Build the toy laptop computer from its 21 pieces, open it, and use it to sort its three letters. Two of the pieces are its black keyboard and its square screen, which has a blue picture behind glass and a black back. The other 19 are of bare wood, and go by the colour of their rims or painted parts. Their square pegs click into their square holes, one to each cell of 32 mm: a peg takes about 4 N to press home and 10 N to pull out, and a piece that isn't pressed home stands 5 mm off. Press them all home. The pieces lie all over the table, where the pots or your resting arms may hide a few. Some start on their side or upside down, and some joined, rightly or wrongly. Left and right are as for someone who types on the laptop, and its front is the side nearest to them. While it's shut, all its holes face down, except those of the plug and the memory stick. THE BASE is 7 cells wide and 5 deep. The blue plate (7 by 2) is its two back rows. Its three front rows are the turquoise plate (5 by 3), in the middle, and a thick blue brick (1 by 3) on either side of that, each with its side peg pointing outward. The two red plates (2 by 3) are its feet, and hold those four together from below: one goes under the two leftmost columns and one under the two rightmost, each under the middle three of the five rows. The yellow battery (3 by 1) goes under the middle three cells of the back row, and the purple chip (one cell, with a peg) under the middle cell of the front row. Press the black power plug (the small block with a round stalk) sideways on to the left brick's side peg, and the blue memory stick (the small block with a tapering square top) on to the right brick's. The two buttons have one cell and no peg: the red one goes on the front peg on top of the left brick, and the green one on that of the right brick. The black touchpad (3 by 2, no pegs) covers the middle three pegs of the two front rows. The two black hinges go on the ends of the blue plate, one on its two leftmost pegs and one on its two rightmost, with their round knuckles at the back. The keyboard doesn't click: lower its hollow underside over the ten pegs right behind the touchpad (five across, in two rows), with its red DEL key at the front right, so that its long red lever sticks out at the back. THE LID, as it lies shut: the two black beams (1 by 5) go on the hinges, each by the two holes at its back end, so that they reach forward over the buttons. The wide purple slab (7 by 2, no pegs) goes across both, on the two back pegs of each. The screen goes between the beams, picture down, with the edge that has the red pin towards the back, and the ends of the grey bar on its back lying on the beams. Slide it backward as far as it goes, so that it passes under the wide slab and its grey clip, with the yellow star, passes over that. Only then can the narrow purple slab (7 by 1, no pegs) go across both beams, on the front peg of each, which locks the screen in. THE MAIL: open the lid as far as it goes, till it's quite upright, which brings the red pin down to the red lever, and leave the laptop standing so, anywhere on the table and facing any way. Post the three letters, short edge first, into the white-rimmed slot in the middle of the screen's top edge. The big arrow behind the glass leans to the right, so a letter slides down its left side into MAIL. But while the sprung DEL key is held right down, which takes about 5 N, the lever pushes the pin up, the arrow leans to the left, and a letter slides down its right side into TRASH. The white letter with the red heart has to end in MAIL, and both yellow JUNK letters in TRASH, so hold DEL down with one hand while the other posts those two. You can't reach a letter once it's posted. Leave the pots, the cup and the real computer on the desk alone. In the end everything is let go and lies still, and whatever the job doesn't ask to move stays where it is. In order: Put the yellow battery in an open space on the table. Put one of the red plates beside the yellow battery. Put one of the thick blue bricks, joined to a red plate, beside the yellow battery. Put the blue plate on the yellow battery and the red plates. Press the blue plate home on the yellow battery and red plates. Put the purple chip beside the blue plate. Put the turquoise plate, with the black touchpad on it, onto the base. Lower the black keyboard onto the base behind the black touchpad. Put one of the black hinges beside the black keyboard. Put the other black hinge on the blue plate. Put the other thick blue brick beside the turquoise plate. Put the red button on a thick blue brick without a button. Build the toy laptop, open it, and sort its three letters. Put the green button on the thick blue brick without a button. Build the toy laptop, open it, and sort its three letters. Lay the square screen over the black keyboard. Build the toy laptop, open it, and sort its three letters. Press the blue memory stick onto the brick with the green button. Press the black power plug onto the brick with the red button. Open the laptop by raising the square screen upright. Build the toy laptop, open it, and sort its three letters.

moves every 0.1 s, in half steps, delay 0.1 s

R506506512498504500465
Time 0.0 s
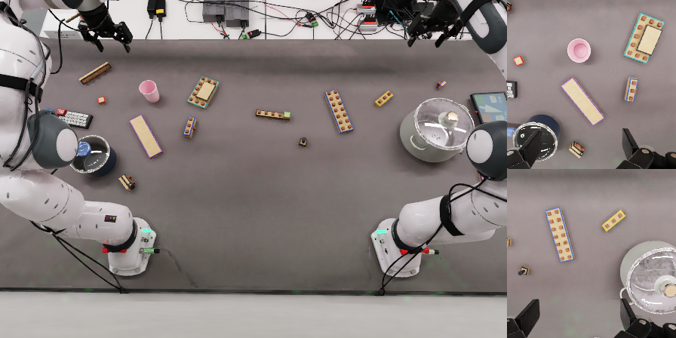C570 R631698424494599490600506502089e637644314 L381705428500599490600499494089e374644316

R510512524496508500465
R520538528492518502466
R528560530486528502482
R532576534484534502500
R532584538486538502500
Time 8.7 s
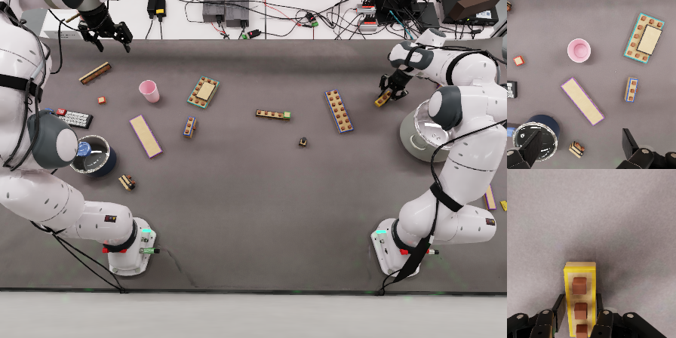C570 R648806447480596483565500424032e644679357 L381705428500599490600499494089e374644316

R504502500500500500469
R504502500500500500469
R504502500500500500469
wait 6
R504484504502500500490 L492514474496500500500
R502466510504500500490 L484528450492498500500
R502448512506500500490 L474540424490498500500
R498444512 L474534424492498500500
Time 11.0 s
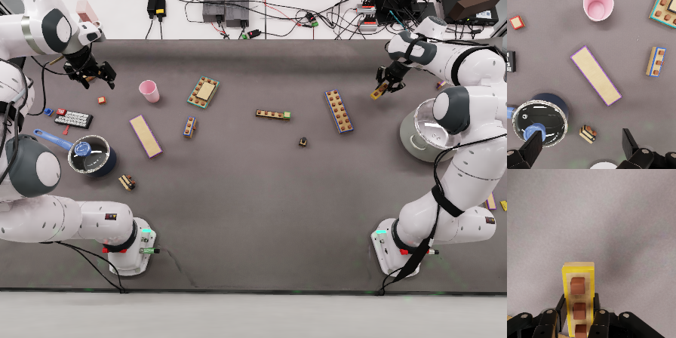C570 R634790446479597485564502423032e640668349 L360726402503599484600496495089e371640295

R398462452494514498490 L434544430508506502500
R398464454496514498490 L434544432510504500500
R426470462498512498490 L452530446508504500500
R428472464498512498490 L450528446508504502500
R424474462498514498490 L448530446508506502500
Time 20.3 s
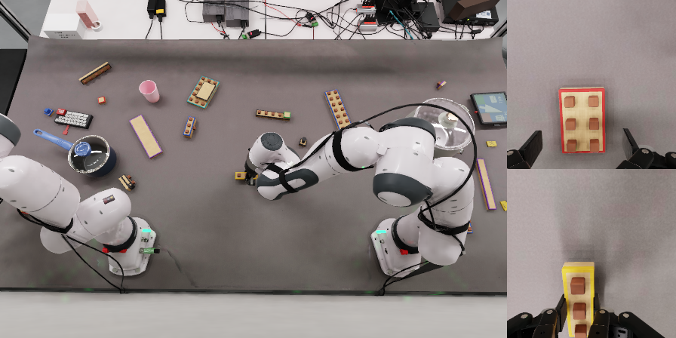C570 R487803349474597500499500400032e583665313 L261796323500600499598500480089e344648310

R494516496
R490514496
R490510498
R488508498
R488504498
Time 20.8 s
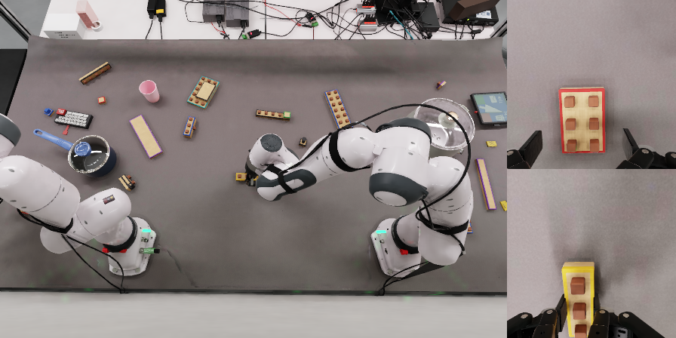C570 R487806350475597500499499400031e582667314 L261796323500600499598500480089e344648310

R488502498
R490500496
R492498496
R492498496
R494498496
R494498496
R494498496
R494498496
R494498496
R494498496
R494498496
R496500496
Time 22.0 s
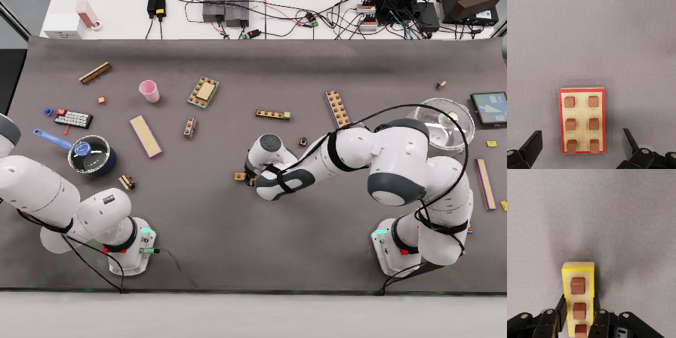C570 R486806350474597500498499400031e582667314 L261796323500600499598500480089e344648310

R498500496
hold
hold
R500500498500500502514 L502516494498500498500
R500500498500500502513 L504532488496500496500
R500502498500500500513 L502544488
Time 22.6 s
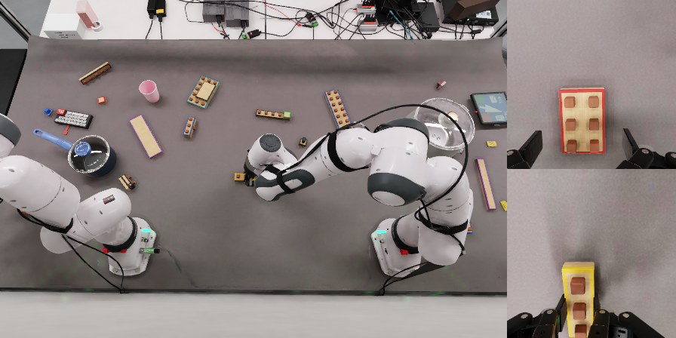C570 R486806349474596500498499400036e582667314 L261796324500600500598500481089e344648311

R502502498500498500508 L500556488494502498500
L496558490
L492556490
L490548490496500500500
L488540492
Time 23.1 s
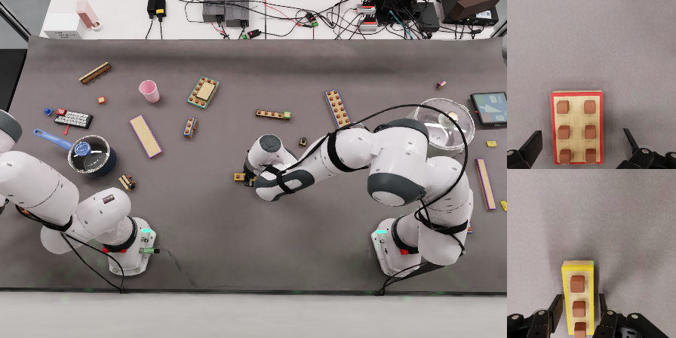C570 R485806349474596499498499400044e581667314 L262803323500600499598499481089e341651315

L488536494
L490534496
L490532498500502500500
L488532498
L488528498
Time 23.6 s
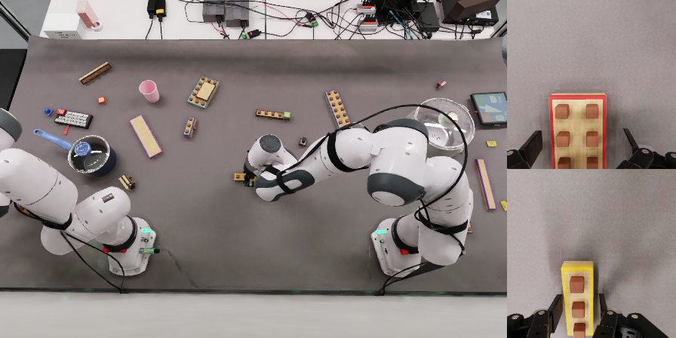C570 R485806349474596499499499400044e581667314 L262806324500600500598500482089e339652317

L490524498500502500500
L490522496
L492520496
L494518494
L494518494
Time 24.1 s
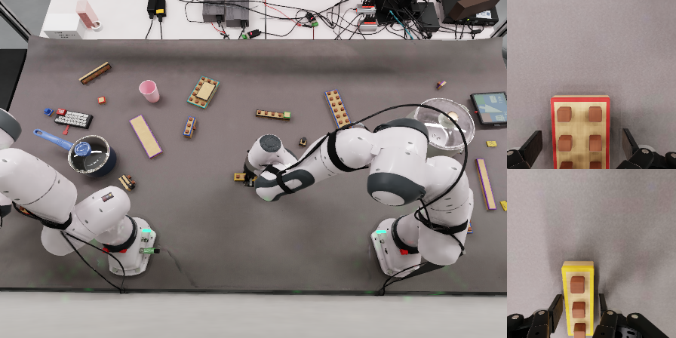C570 R486806349474596499499499400044e581667314 L261807324499600500598501482089e338653317

L494518496
L494518496
L494518496
L496518494
L496518494
L496516494
L494514496
L496512498
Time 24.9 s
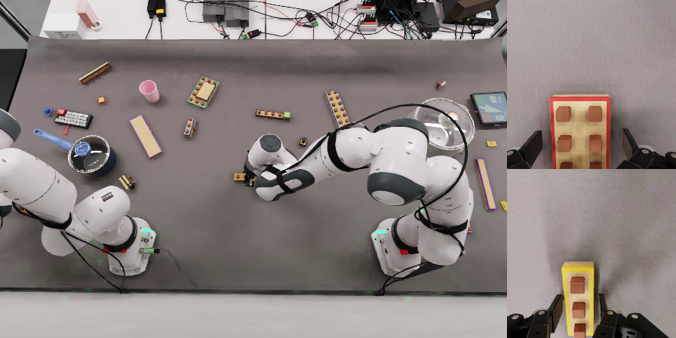C570 R486806349474596499499499400044e582667314 L261807323499600500598501482089e337654317

L496512498
L496512498
L496512496
L496512496
L496512496
L496512496
L496512496
L496510496
L498508498
L498504500
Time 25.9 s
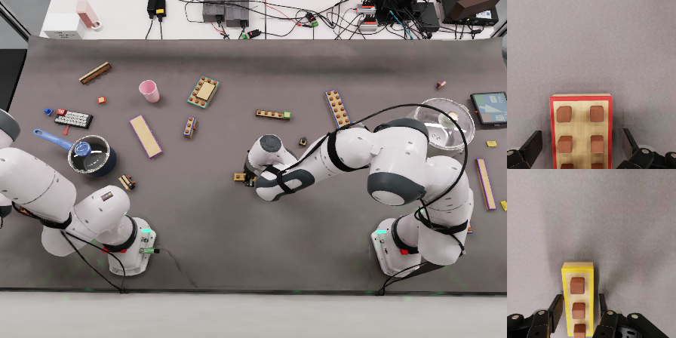C570 R486806349474596499499499400044e582667314 L260809323500600500598500481089e336654318

hold
hold
hold
hold
L502498500500500500460
L502498500500500500460
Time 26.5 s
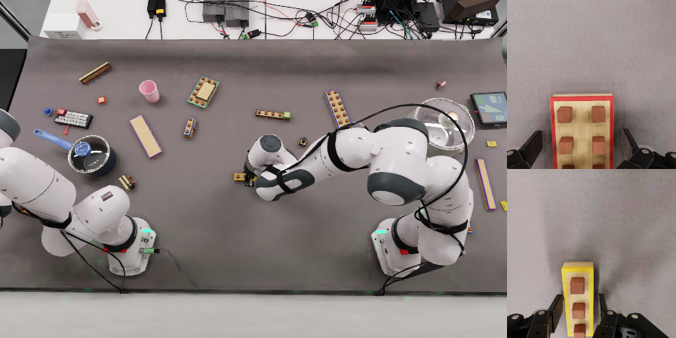C570 R486806349474596499499499400044e582667314 L260809323500600499598500481088e336655318

L502498500500500500460
L502498500500500500460
L504494500500500500460
L504494500500500500460
L504494500500500500460
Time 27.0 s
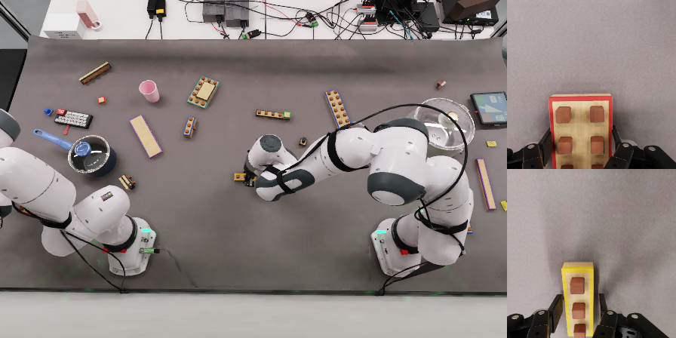C570 R486806349474596499499499400044e582667314 L260809323500600499598500481064e336654318

L504494500
L504494500
L504494500
L504494500
L504494500
L504494500
R508474502 L498464510506498504490
R516448502500502502500 L490434520510498508490
R536442500500500500510 L490406528514498508490
R558448498498500498510 L498392530514498508490
R572460494496498494509 L512390530516498504490
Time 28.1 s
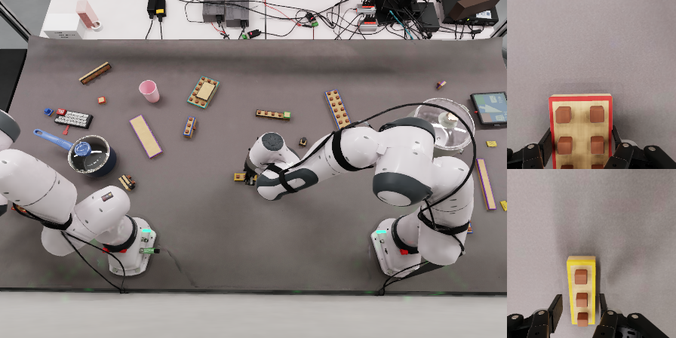C570 R487800350472596501499500400054e585663313 L256800326494600503598506481064e340651314

R586476494494494492500 L528394530514500500490
R592484496494492492500 L538398532514500496490
R596488500494490492500 L542400532512500496490
R576492498494492494500 L538420526510500496490
R578490500494488494500 L546428526506500496490
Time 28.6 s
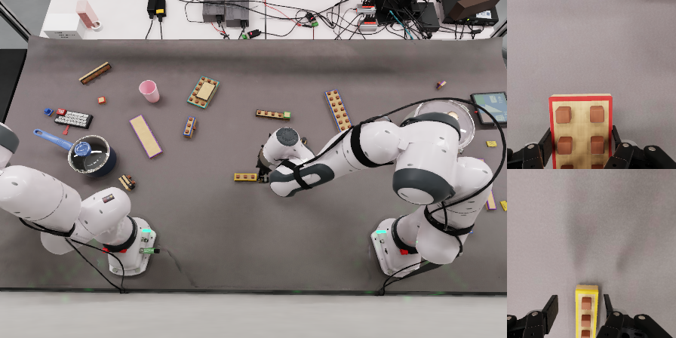C570 R503797351476597499504500400054e594657312 L258782331493599510598509481064e351644300

R580486504494484496500 L556434526502500494490
R590484508492482496500 L562434530500500494490
R598482510492482498500 L570434536498500494490
R600480510494482498500 L576438540496500494490
R600480508494480498500 L580442540494500494490
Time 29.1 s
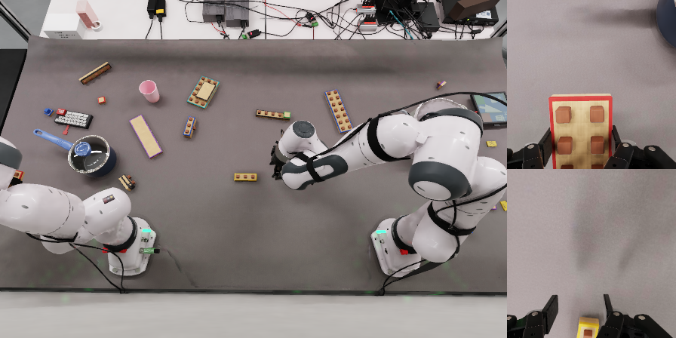C570 R519796355478598496516499401054e602652313 L266772337496600508598506480064e359641289

R598480504494480498500 L582448542494500496490
R598480502494480498500 L582452542494498496490
R596480502494480500500 L582456544494498498490
R566482496494488500500 L560468528
R566482494492488502500 L560470530
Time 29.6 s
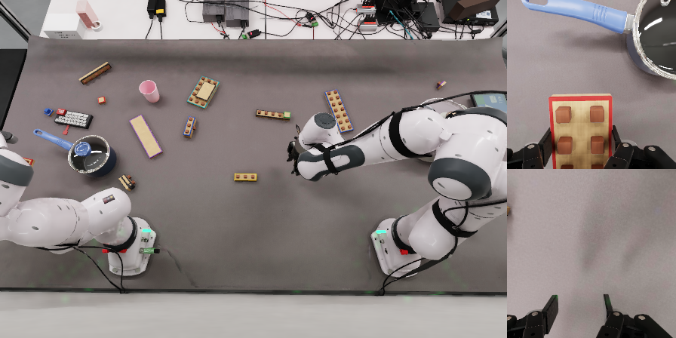C570 R537795358481598493530499405054e611648311 L279764346498600505598503479064e366640282

R568482492492486502500 L564472532496498498490
R580482494492482502500 L576470540494496498490
R560482496494488502500 L560474530494498500490
R564480496494488502500 L562474534494498500490
R570480494494486502500 L566474534
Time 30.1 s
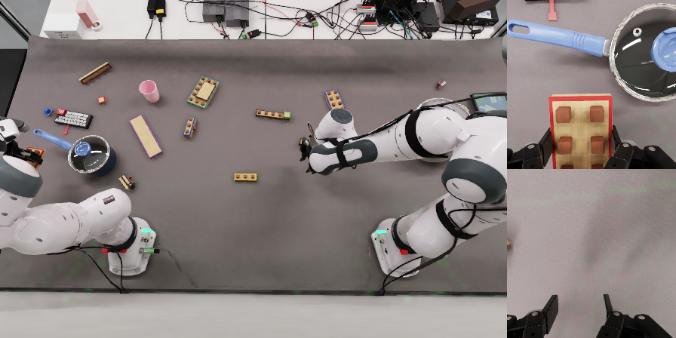C570 R550794358483598489540497408054e617645308 L290761354499600504598502480064e370640279

R582480494492484502500 L576474540494496500490
R592478496492482504500 L584474546496496500490
R594478496492482504500 L588474548496496500490
R592476494492482504500 L588476548
R560478492494490504500 L566480530
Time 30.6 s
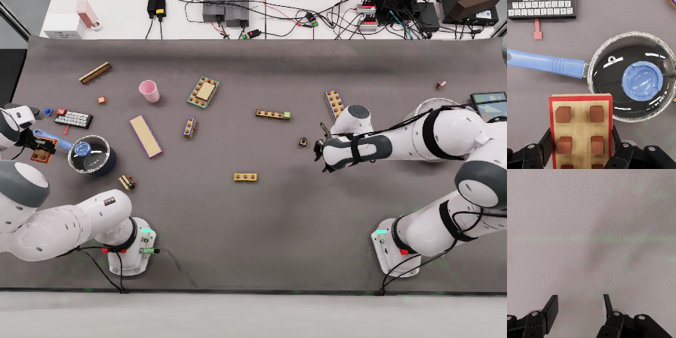C570 R568793358485598484551494414054e624643304 L303758363499600501598502480064e373640278

R560478492494488506500 L568484530498496500490
R564478490494486506500 L574484532498494498490
R578480490494482504500 L586484540498494498490
R562480494494488504500 L572486532498494498490
R566478496494486504500 L576488532498494498490
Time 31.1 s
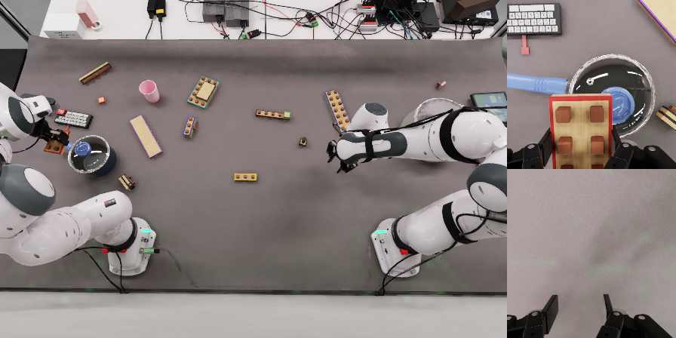C570 R581792356485597481559493420054e629641299 L315756371497600500598503481064e374640277

R570478494496484504500 L578488532498494496490
R580478494496482504500 L588488538498494496490
R564480494496486504500 L572488528500496496490
R566478492496486504500 L576488530
R570478492496484504500 L580490530498494496490
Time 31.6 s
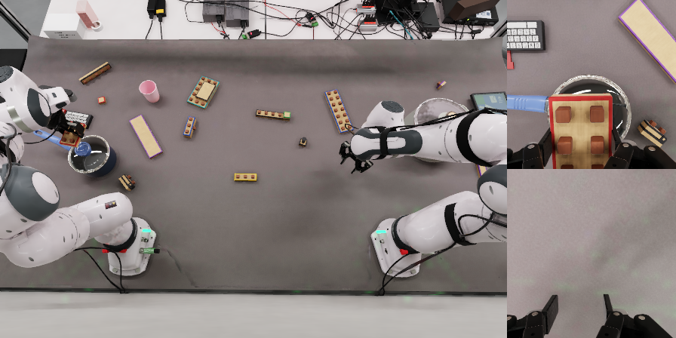C570 R593791355486596477567492426054e634641295 L327756378498600500598502481064e375640278

R582478490496482504500 L590490534498494498490
R566478494496486504500 L576490528498494498490
R568478492496486504500 L578492528498494498490
R570478490496484504500 L580492528498494496490
R580478488496482504500 L590494532498494496490
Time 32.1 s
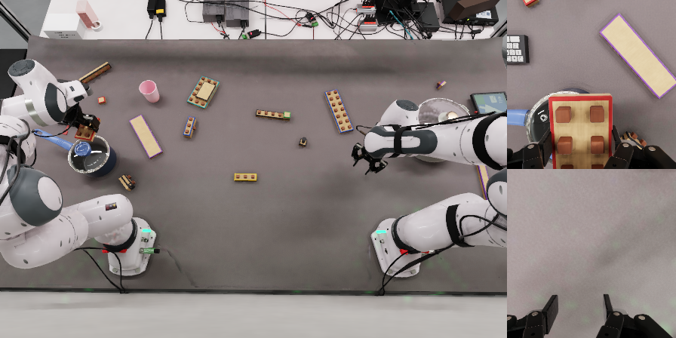C570 R607791352488596474575491435054e638640291 L341756383498600500599502483064e376640279

R566478492496488504500 L574494528498494496490
R570478490496488506500 L578496528496494496490
R574478488496486506500 L582498530496494496490
R584478486496482506500e514502462 L592502536496494496490
R568480490498486504500e508502466 L578502532496496496490
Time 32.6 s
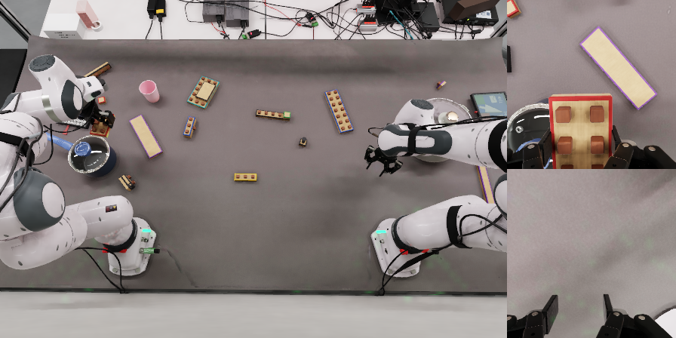C570 R620790349490595470582491443054e641640288 L355756387498600500599502485064e377640279

R570480488498486504500 L580506532496496496490
R574480486498486504500 L584510534496494496490
R584478482496484504500 L594512536496494496490
R570480486496488504500 L580512534496494496490
R574478486496488504500 L586514534496496496490
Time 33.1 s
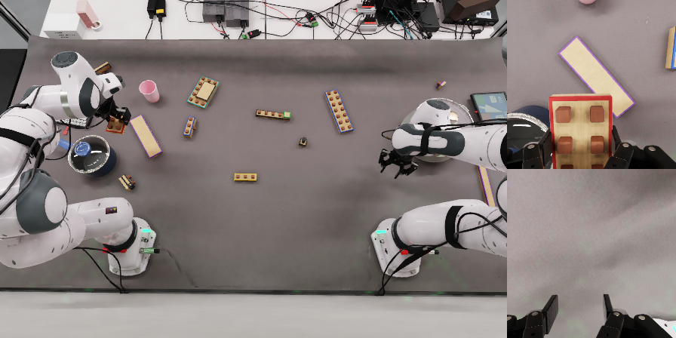C570 R634789346492594467587491452054e642640284 L369757390497600500599503485064e378640281

R578480482496486504500 L588516536496494496490
R588480480496484504500 L600516536496494496490
R572480484496488506500 L586516534498494496490
R576478482496488506500 L590516532498496494490
R580478480496486504500 L592518530498496494490
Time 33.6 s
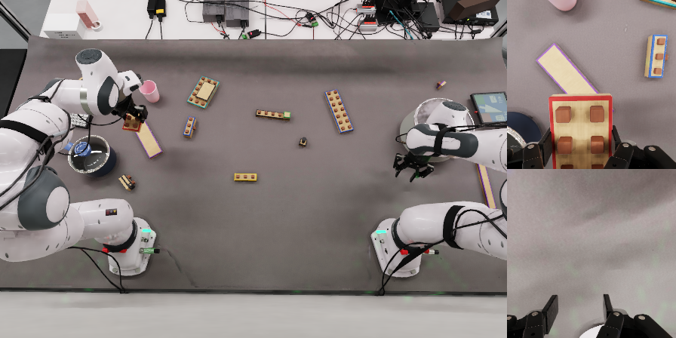C570 R647788342493593463592491461054e644641282 L383758393497600499599503486064e378640285

R592478478496484504500 L602520528498494494490
R578478484496488504500 L588518526498494494490
R580476484496488504500 L594520522496494494490
R586476482494488504500 L596522520496494494490
R598474476494486504500 L606522520496494494490
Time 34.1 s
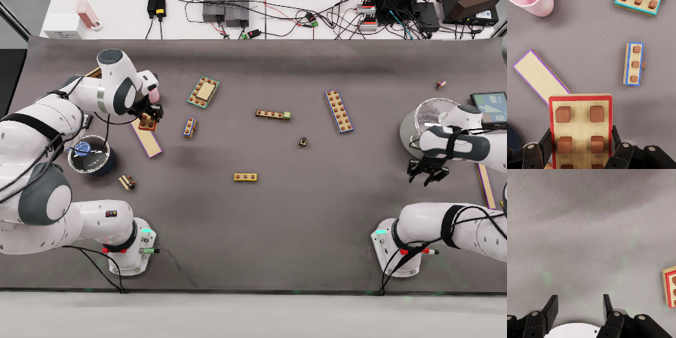C570 R661788336495592460595492471054e644641280 L397760394498600499599502488064e379640289

R584476482494490504500 L592520518498496494490
R588478478494488504500 L596522516496496494490
R592478474494488502500 L598524514496494494490
R602480468492486502500 L606526512496494494490
R588480474492490502500 L594524512496494494490
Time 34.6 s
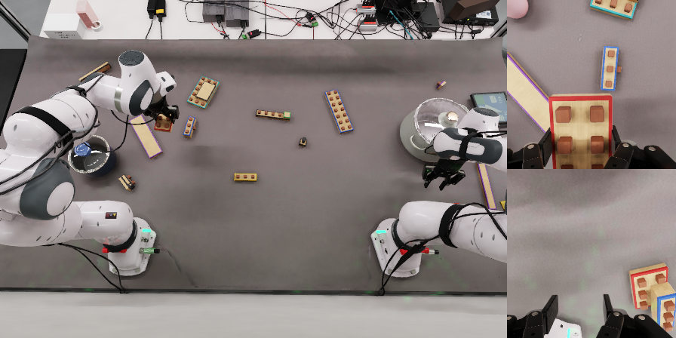C570 R675786331497591458598494481054e645641279 L412763394498600499599502489064e381640294

R588482468490488504500 L598524508496496496490
R590486462488486504500 L598526506496496496490
R598488454486484504500 L606528504498496496490
R586490460488488504500 L590524506
R580494458486490504500 L590526504
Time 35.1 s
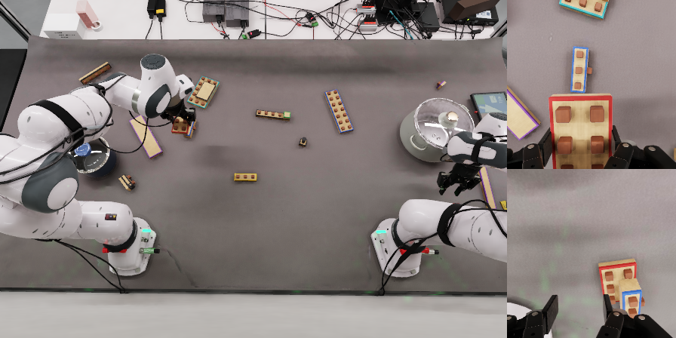C570 R687785323499589455600497491054e646641278 L428766392500600498600500490064e382641300

R572498458486490504500 L588526504496496498490
R568500456486488504500 L586526504
R562500460488490504500 L582526504
R554498468490492502500 L568524506
R550496480492494500500 L558518506500496498490
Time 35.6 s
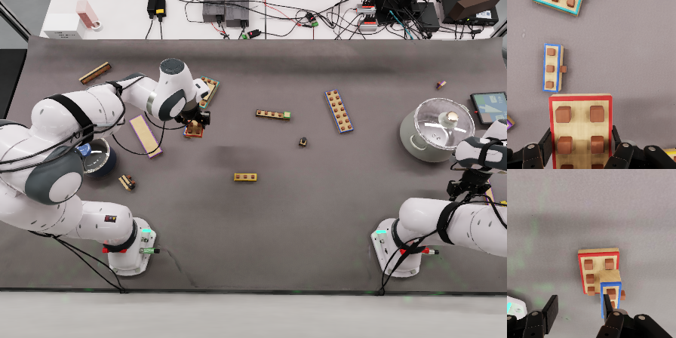C570 R694786316499587450600500499054e647641280 L440769390500600497600500491064e384642305

R548496488 L550512504500494500490
R546496494498498498500 L544508502502494500490
R546496496 L542506502
R544496498500498498500 L538506502
R544496498 L536506502502496500490
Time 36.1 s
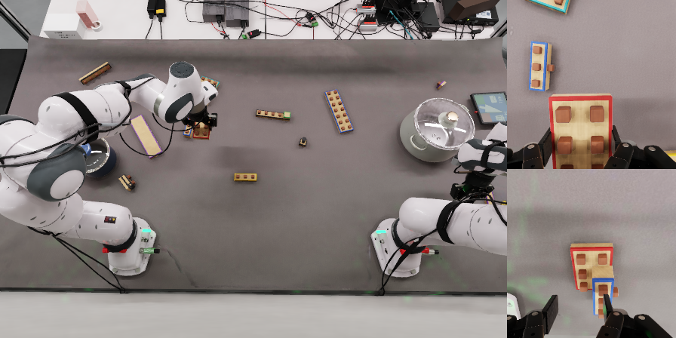C570 R696786315500586450600501502054e647641281 L445770389500600498600500493064e385642307

R542498498 L536506504
R542498498500498498500 L536508504
R540498498 L532508504
R536498498 L526508506
R534496500 L522508510
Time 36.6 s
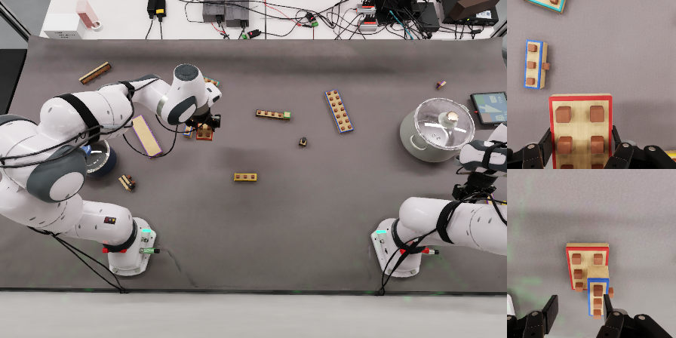C570 R698786314501587451600501504054e648641281 L448770388499600500600501494064e385642307

R532496500 L520508510
R532496500 L520508510
R532496500 L520508510
R532496500 L520508510
R532496500 L520508510
R530498500 L518508510
R522500500 L514508506
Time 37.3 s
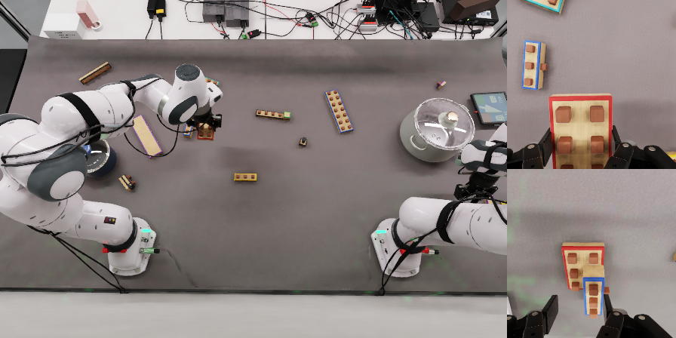C570 R700786314501587451600500503054e648641281 L450770389500600500600500495064e386643308

R512500498 L508506504
R504502500
hold
L496494500
L494494500
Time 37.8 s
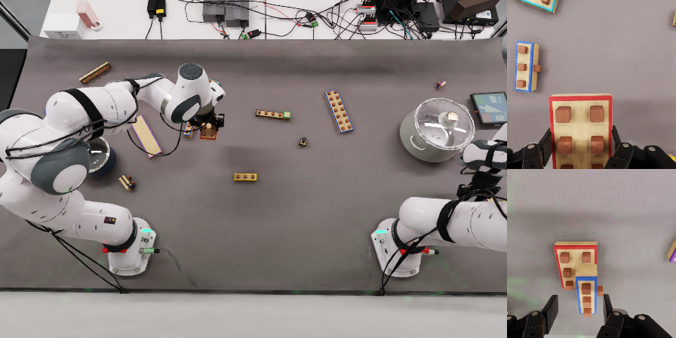C570 R702786314501587450600500503054e649641283 L451772389500600499600500495064e386644311

L494494498
L494494498
L494496498
L494496498
L494496498
R500502498 L520506492
R500506496 L548518486498500500490
R500508494 L574528480
R500508494 L574530482
R500508494 L578532480494500496490
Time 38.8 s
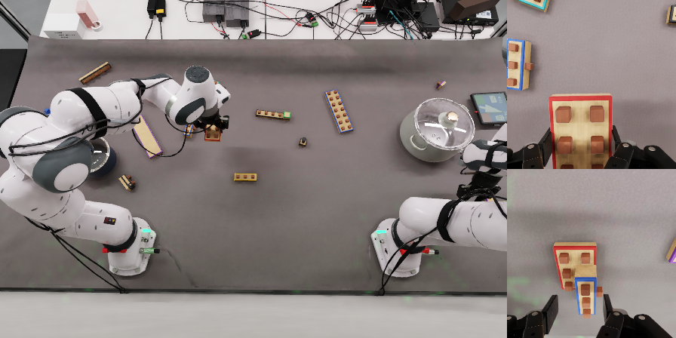C570 R702787314502587450600500503054e649641284 L459774387500600499600500495064e388645314

R498506494 L580534480494500496490
R498504496 L584534478
R498502496 L572528482
R498502496 L574528478498498500490
R498502496 L576528474
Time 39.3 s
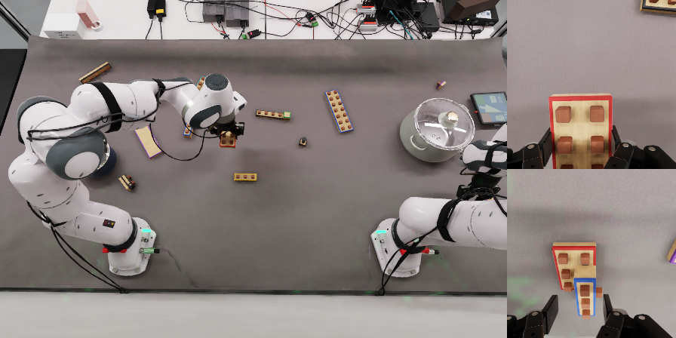C570 R702787314502586450600500503054e649641284 L473779383501600497600499495064e392649322

R498502496 L582530472
R498502496 L570526476
L568532474498498500490
L566536474
R496502498 L570542472
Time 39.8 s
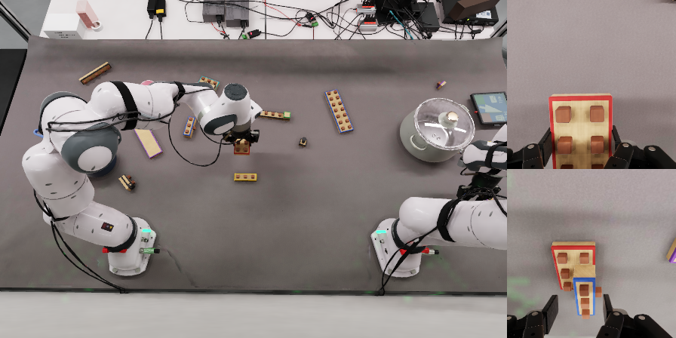C570 R702787314502586450600500503054e649641284 L486784376501600496600499497064e399654328

R496502500 L560536476500498502490
R496502500 L560542472
L556546470500498504490
L554548470
L548546472500498504490
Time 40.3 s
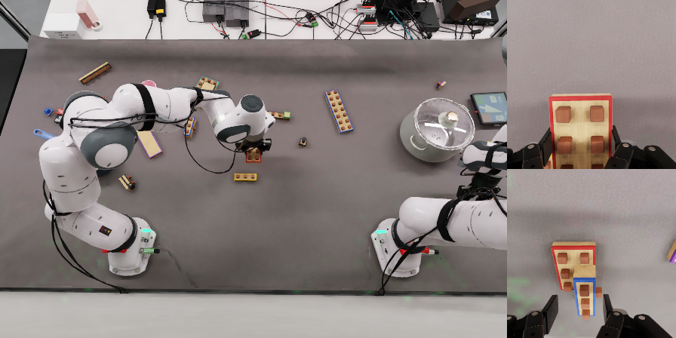C570 R702787314502586450600500503054e649641284 L498792370500600496600500498064e406660332

L534532482
L526528488
L518524494504498502490
L514522494
L512520492
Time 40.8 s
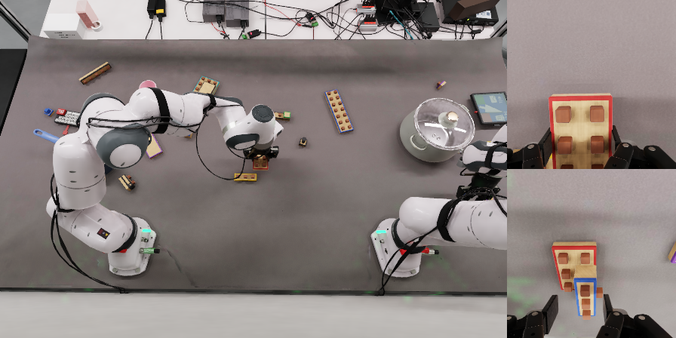C570 R702787314502586450600500503054e649641284 L503798366499600496600501500064e411665334

L510518492
L510516494
L506510498
L506510502504500500490
L508512506506500500490
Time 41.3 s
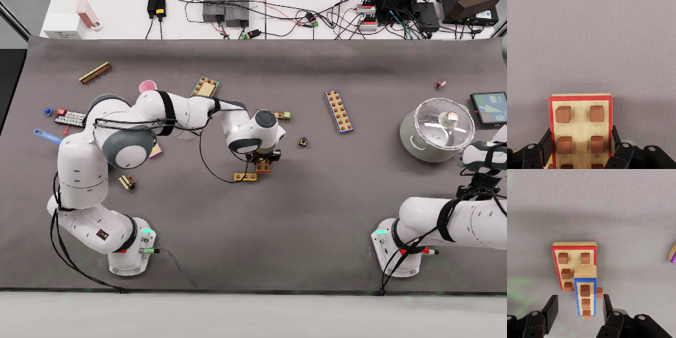C570 R702787314502586450600500503054e649641284 L505801364499600496600501500064e414666334

L506510506
L504506506
L504504506504502500490
L502500506
L500500506
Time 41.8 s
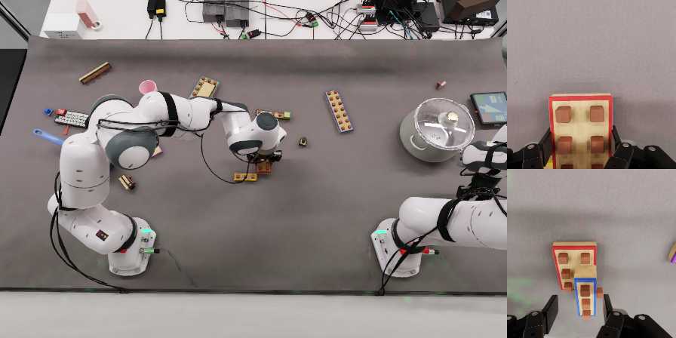C570 R702787314502586450600500503054e649641284 L506803365499600498600501500064e415667334

hold
hold
L498506506
L498512508500500500490
L500512506
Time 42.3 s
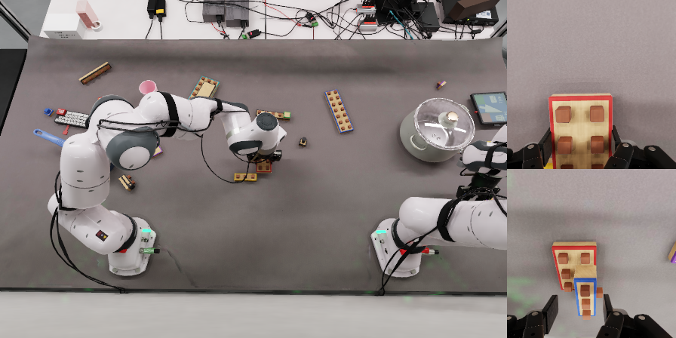C570 R702787314502586450600500503054e649641284 L506803365499600499600501500064e415668334

L500514504
L502512502
L502510502
L502508502
L502508502
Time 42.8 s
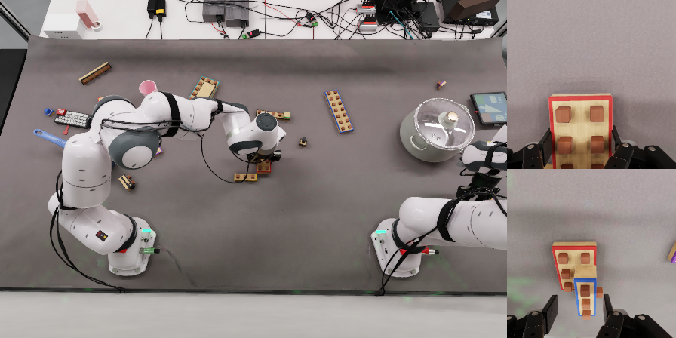C570 R702787314502586450600500503054e649641284 L506805366500600499600500500064e416669335

L500506502
L500506502
L500506502
L500506502
L500506500
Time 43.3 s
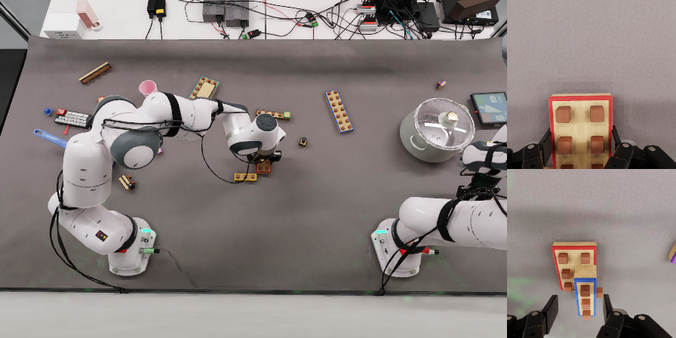C570 R702787314502586450600500503054e649641284 L506806366500600499600500500064e416669335

L500506500
L500506500
L500506502
L502504502
hold
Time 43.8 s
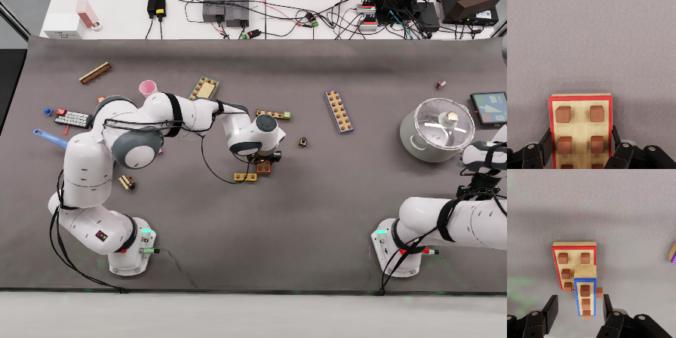C570 R702787314502586450600500503054e649641284 L506807366500600498600500500064e417670335

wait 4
L498500498
L498500496
L498500496
L498500494
L498500494
L498500494
L496500496
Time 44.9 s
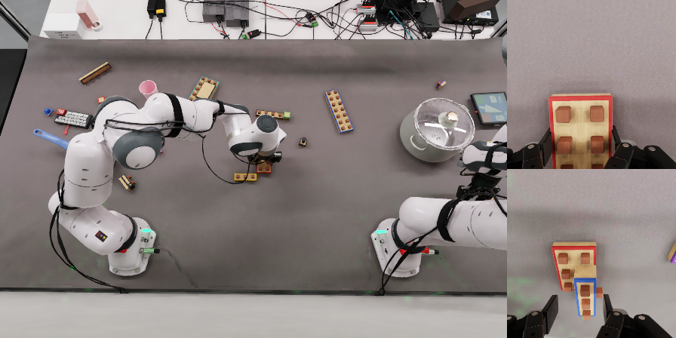C570 R702787314502587450600500503054e649641284 L507808365500600499600500499064e417670335

L496500496
L496500496
L496500498
L496500498
L496500498
L496500498
L496500498
L496500498
L496500498
L496500498
L496500498
L496500498
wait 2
L498496500
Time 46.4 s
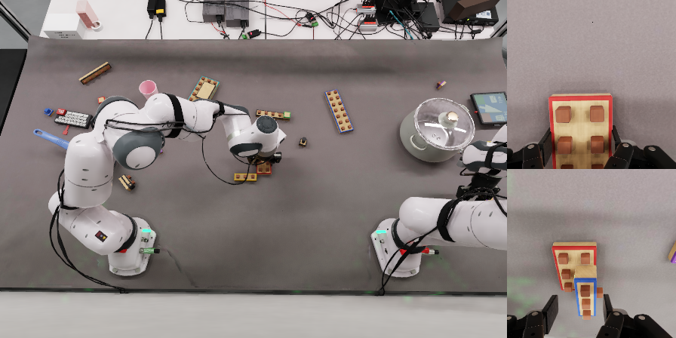C570 R702787314502587450600500503054e649641284 L506808365500600499600500500064e417670335

L498496500
L498496500
L498496500
L498496500
L498496500
L498496500
L498496500
L498496500
L498496500
L498496500
L498496500
L498496500
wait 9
L504502500500502498490
L508504500
L508504500500504498490
L508504500
L508504500
L508504500
L508504500
L508504498
